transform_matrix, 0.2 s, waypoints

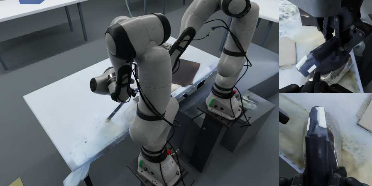R 336 -13 100, -2 -1 -100, 68 -73 0, 33. L 371 86 119, -1 -79 -61, -100 -1 3, 0. Camera -326 682 950, 55 -49 -68, -67 -74 0
right matrix: 0.732 0.681 -0.017 0.336 0.681 -0.732 -0.013 -0.013 -0.021 -0.002 -1.000 0.100; gripper: 0.033
left matrix: 0.026 -1.000 -0.009 0.371 -0.608 -0.009 -0.794 0.086 0.794 0.026 -0.608 0.119; gripper: 0.000

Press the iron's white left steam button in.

right matrix: 0.740 0.672 -0.002 0.333 0.672 -0.740 0.000 -0.011 -0.002 -0.001 -1.000 0.089; gripper: 0.000
left matrix: 0.012 -1.000 0.016 0.377 -0.615 -0.020 -0.788 0.078 0.788 -0.001 -0.615 0.107
